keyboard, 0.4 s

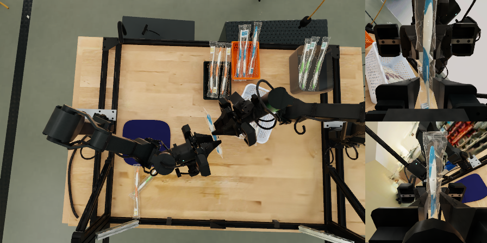R 97 640 36, -90 4 -44, -28 71 64, 18. L 109 670 8, 93 5 35, 28 -71 -65, 18. Camera 873, 0 100 10, 100 0 0

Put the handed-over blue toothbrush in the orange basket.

R> f1 w2 x18 L> r1 e1 z24
